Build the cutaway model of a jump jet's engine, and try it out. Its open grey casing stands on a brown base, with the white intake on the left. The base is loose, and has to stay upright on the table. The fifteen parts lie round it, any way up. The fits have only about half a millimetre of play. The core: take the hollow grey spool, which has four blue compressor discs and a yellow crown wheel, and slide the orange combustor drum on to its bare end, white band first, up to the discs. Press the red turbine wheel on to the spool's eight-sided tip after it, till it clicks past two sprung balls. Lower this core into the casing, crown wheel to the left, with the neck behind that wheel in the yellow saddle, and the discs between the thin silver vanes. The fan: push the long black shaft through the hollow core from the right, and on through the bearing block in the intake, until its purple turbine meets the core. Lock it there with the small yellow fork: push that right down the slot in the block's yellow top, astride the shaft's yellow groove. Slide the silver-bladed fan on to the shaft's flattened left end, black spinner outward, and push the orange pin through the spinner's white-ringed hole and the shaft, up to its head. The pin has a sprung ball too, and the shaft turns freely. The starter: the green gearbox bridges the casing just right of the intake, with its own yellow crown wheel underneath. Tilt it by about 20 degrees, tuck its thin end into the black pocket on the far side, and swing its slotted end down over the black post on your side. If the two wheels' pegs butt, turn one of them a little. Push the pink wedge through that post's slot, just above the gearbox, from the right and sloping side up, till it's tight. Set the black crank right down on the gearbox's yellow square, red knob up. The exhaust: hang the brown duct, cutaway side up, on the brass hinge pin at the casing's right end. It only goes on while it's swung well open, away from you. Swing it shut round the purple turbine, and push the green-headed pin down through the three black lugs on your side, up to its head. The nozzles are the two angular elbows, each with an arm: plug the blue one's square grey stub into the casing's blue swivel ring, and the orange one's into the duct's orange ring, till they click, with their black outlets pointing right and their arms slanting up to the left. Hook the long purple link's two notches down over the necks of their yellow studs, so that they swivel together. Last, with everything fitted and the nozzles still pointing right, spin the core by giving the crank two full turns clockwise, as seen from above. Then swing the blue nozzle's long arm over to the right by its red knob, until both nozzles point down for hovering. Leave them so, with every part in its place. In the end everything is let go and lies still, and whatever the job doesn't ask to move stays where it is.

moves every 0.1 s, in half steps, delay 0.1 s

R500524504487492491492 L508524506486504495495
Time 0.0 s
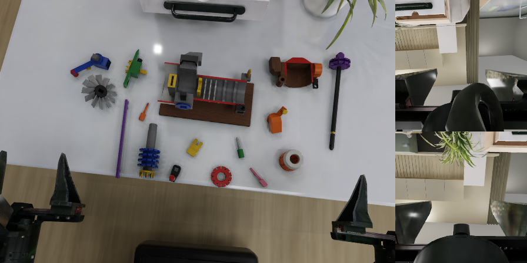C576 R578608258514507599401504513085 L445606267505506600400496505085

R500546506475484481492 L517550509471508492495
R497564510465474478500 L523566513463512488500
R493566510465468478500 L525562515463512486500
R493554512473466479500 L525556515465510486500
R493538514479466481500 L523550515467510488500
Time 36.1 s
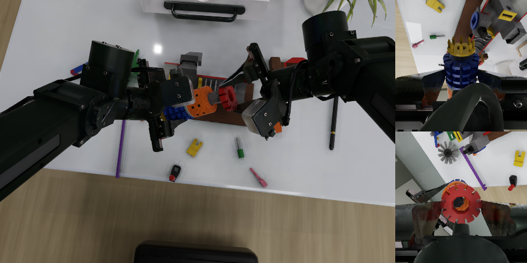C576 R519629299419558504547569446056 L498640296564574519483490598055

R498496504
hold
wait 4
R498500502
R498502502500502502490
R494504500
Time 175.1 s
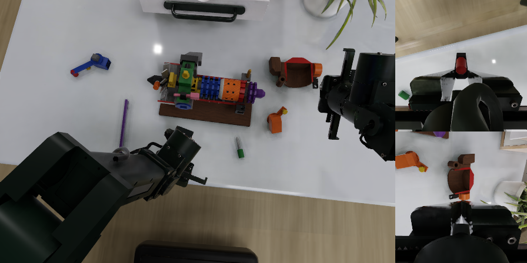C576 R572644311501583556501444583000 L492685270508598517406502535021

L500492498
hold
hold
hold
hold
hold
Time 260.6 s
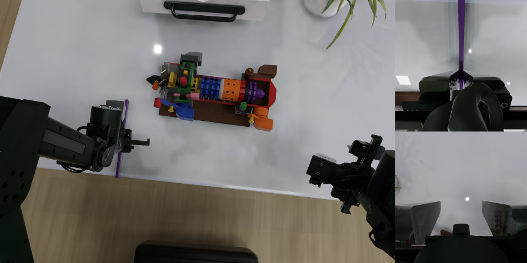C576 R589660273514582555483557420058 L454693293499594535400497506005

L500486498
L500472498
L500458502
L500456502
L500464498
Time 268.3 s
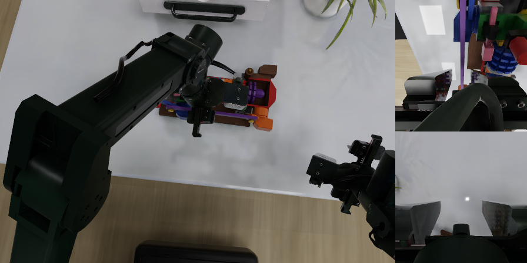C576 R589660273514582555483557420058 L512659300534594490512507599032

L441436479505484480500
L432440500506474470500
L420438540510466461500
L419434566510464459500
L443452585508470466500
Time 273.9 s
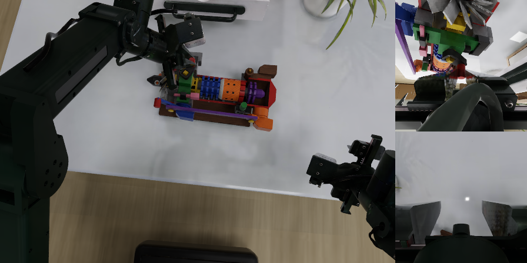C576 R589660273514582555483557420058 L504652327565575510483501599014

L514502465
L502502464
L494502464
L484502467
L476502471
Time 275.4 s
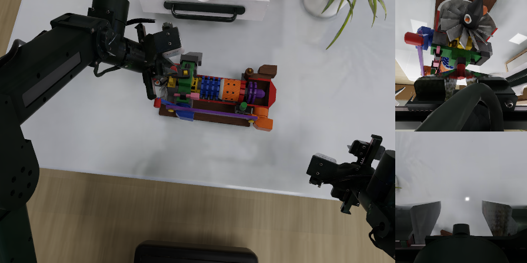C576 R589660273514582555483557420058 L492652324565575511482502598014

L520500529
L525500523
L531500514
L536500508
L538502498
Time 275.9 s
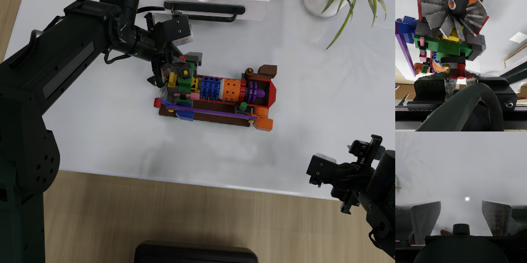C576 R589660273514582555483557420058 L498652329565575510483501599014

L538502490
L533502480
L527500475
L516502469
L510502463
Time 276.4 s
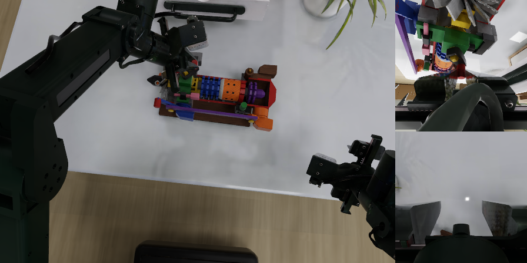C576 R589660273514582555483557420058 L505652325565575510483501599014

L500502464
L492502464
L480502469
L475502473
L469502484
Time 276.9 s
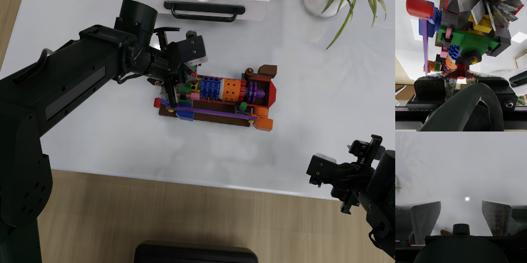C576 R589660273514582555483557420058 L503652318565575511483501598014

L467502490
L472500494
L476500499
L480500505
L478500507
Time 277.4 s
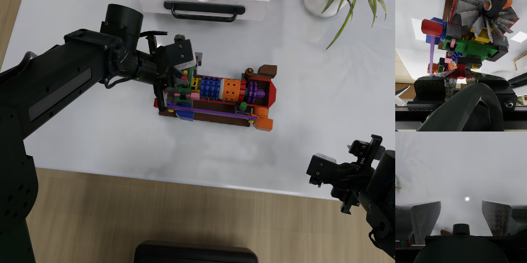C576 R589660273514582555483557420058 L498652316566575510483502599014

L478500509
L483500511
L485500513
L490500509
L494500506
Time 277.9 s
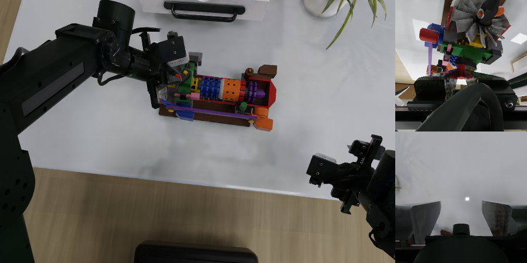C576 R589660273514582555483557420058 L494652318565575510483502598014

L498500504
hold
L498500504
L498500504
hold
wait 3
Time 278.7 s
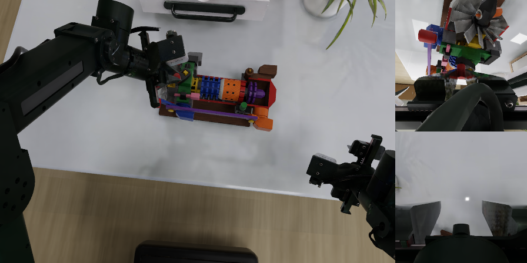C576 R589660273514582555483557420058 L494652318565575510483502598014

hold
hold
L498500502500498502520
L500500502500498502520
L500500500500500502514
L502502492
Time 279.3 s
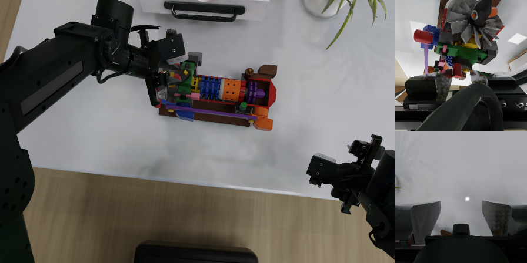C576 R589660273514582555483557420058 L494652320564576512482500598032

L502502492
L502502494
L502502494
L494474494
L484448495
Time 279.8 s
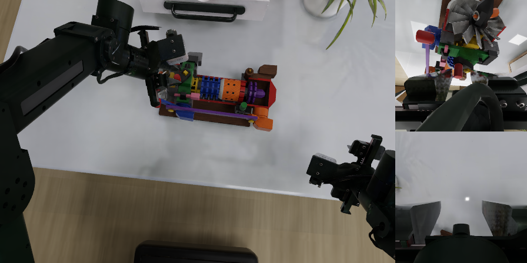C576 R589660273514582555483557420058 L494652318564576510482502598032

L475440489492480506500
L471448484485460515500
L475476475475444521500
L479496473469436526500
L479504475469432528500
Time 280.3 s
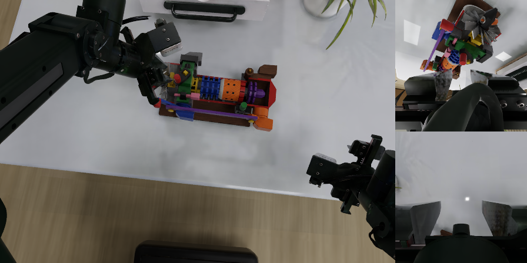C576 R589660273514582555483557420058 L489642314550585516454510588032

L479502477469430528500
L477500477471430528500
L477498475471430528500
L477498475471432528500
L477500475471432528500
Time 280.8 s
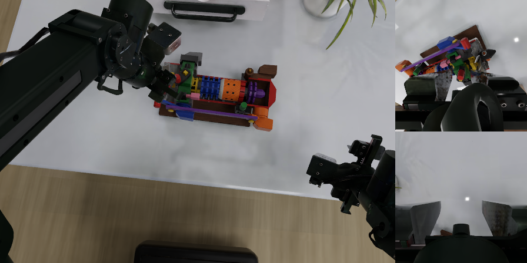C576 R589660273514582555483557420058 L486642309522597514415512551032

L474512471471434528500
L476516471473436527500
L483534483483458519500
L487548491493478510500
L490532501498492506500
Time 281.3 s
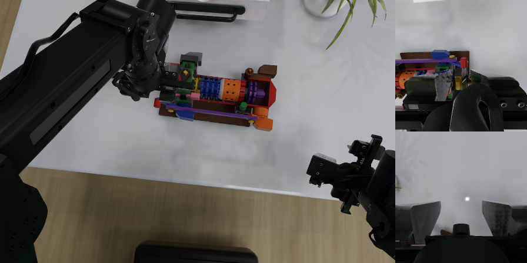C576 R589660273514582555483557420058 L483648303504600500401504514032

L492512506
L494500508
L494498506
L494498506
L492498506
L494498506
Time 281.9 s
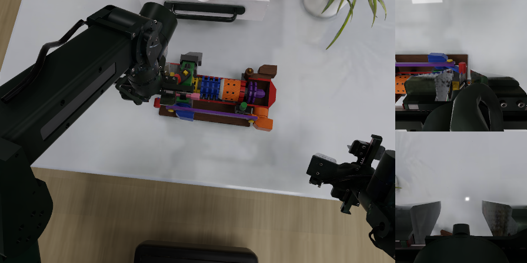C576 R589660273514582555483557420058 L483650304502600500401502513032

L496500504
L498500502
hold
hold
L500516498
L500530498
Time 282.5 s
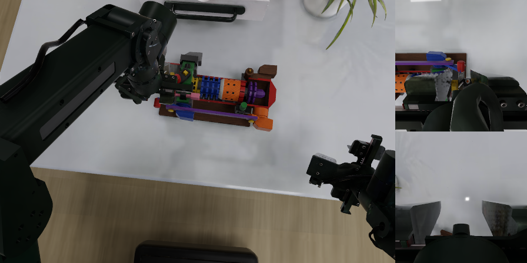C576 R589660273514582555483557420058 L482650304502600501401502513032

L500540498
L500544500
L500536500
L500526500
L500514500
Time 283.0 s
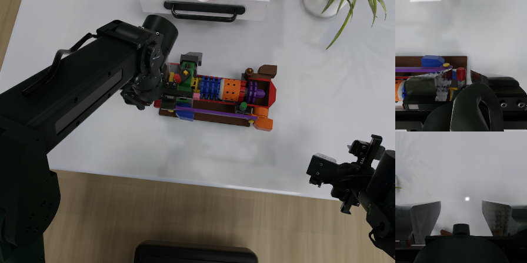C576 R589660273514582555483557420058 L482658304502600501401502513032

L500506500
hold
L500504498
L500504498
hold
L500502498500500500486
L500500498500500500486
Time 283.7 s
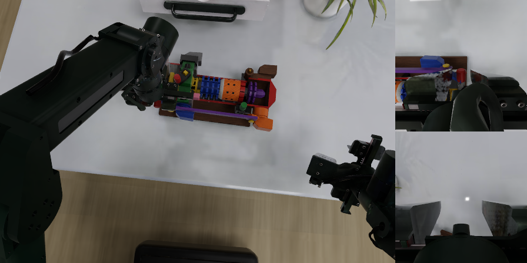C576 R589660273514582555483557420058 L482659304502600501401502513026

L500500498500500500493
hold
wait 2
L510490499
L518484499
L530476496
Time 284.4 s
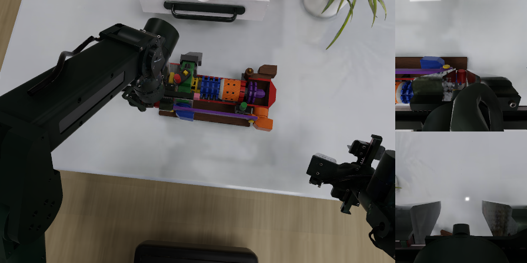C576 R589660273514582555483557420058 L483658304501600501401501513019

L538474494
L542476494
L548482491
L548488491
L545496490
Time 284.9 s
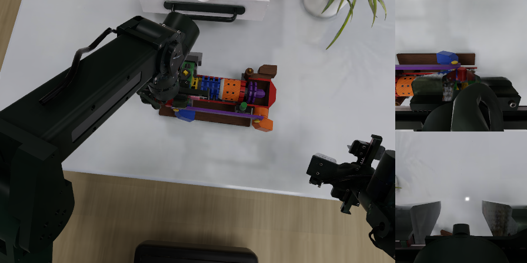C576 R589660273514582555483557420058 L492653303501600503401501513019

L545502488
L545506488
L543510490
L542514490
L540518490
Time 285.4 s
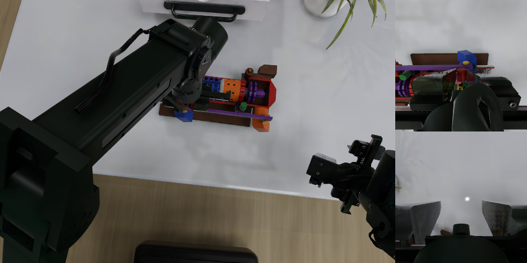C576 R589660273514582555483557420058 L502654302501600502401501513019

L540522490
L534522490
L528522492
L522520495
L520518497
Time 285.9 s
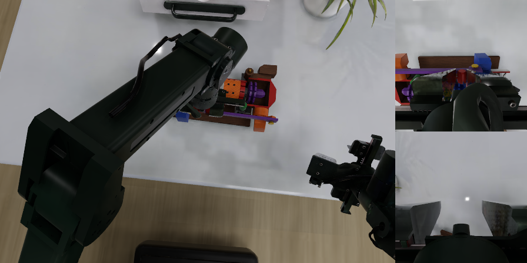C576 R589660273514582555483557420058 L509659300501600501401501513019

L516516499
L514514499
L510510499
L508506498
L508506498
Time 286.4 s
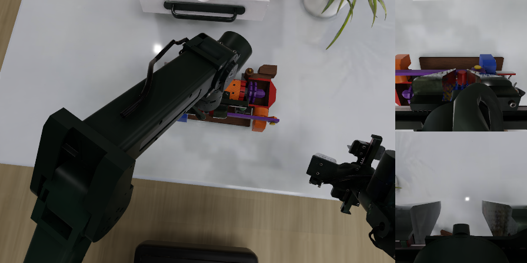C576 R589660273514582555483557420058 L511661300501600501401500512019

L508506500
L506504498
L502500498
L500496500
L496494500
L498494498
L498494498
L498494498
L500494498
L500494498
L500496498
L500496500
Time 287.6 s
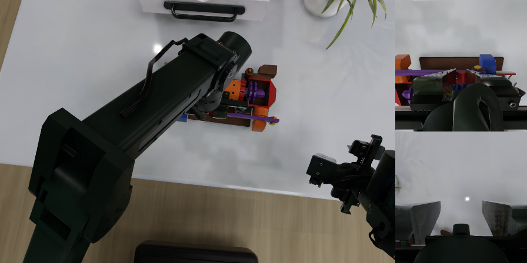C576 R589660273514582555483557420058 L510661300501600501401501513019

hold
hold
L500498500500500500515
L500500500500500500515
L498500502500500500508
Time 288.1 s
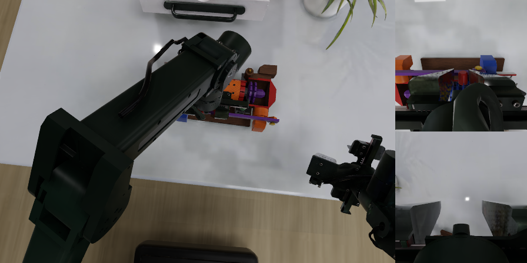C576 R589660273514582555483557420058 L511660300502600500401502513032

hold
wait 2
L498474500
L498448500
L470438508508492498500
L441444515514486497500
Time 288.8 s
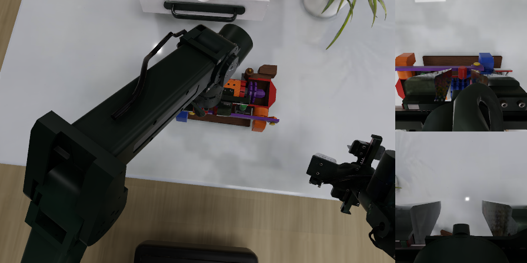C576 R589660273514582555483557420058 L510652300503600502401503512033

L409468529520476495500
L396486538526472495500
L384494542532468492500
L376492547536466490500
L373488551538464490500
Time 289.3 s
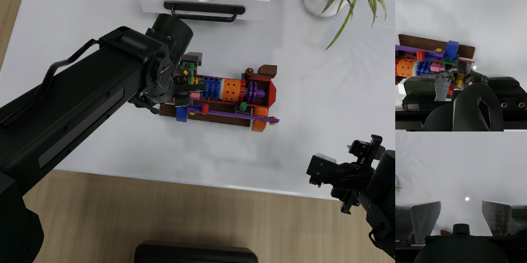C576 R589660273514582555483557420058 L483648306505598520401507491033

L371486553538464490500
L373486551538466490500
L370484549538466490500
L376484547536470490500
L384484544534472490500
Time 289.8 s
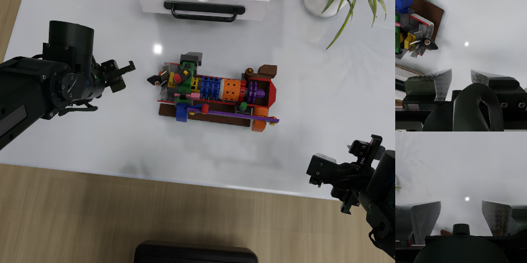C576 R589660273514582555483557420058 L450646315501589546408519465033

L414484537528478492500
L440486529522484495500
L475490519514494495500
L493492510508498498500
L502496506
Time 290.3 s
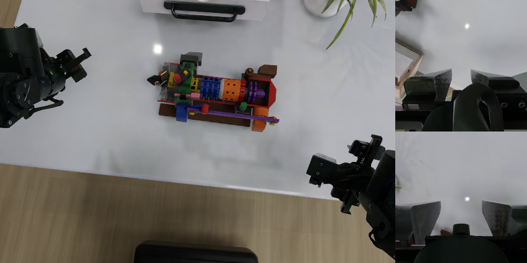C576 R589660273514582555483557420058 L436644319498583556414527457033

L502496506
L502496506
L502496506
L502496504
hold
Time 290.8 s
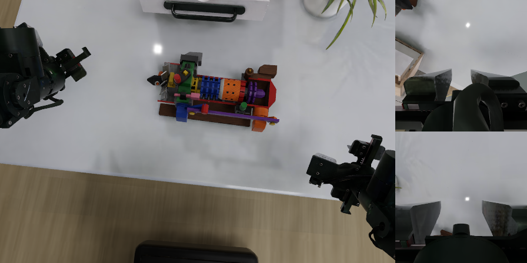C576 R589660273514582555483557420058 L436644320498582557414528458033

hold
hold
hold
hold
hold
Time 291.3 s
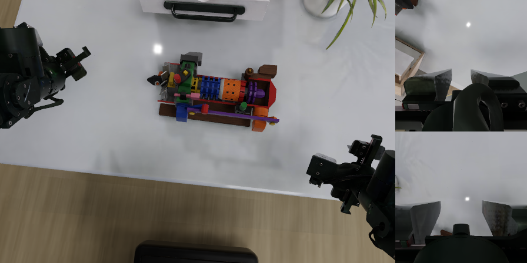C576 R589660273514582555483557420058 L436644320498582558414528458033

hold
hold
hold
hold
hold
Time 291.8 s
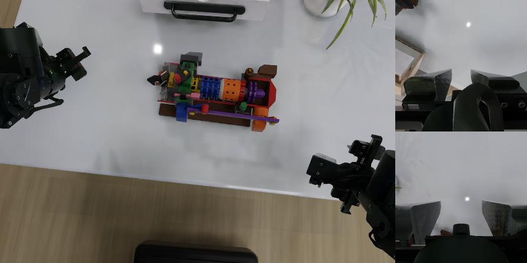C576 R589660273514582555483557420058 L436644320498582558414528458033

hold
hold
hold
hold
hold
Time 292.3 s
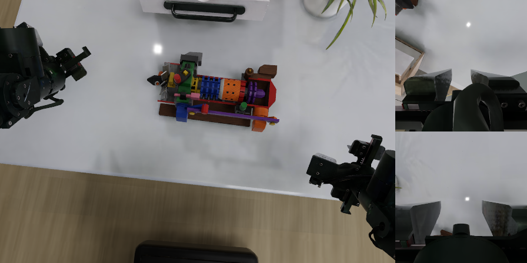C576 R589660273514582555483557420058 L436644320498582558414528458033

done
